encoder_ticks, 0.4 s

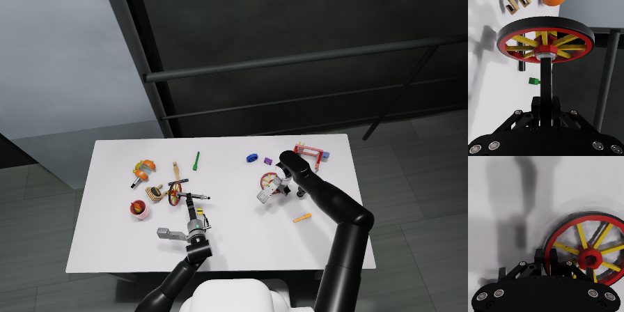R joints 86 26 -115 -56 7 -11 58, 516 -229 22, 1 0 -100, 80 60 0, 8. L joints -1 24 39 -112 -96 -55 34, 476 157 105, 91 21 -36, 34 11 93, 12. Camera 50 -2 1277, 46 -3 -89, -6 -100 0
3022,2343,735,1409,2124,1926,2714,8,2032,2319,2494,776,952,1426,2433,12

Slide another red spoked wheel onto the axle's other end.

3061,2429,768,1281,2154,1948,2682,0,2032,2319,2494,776,952,1426,2433,0
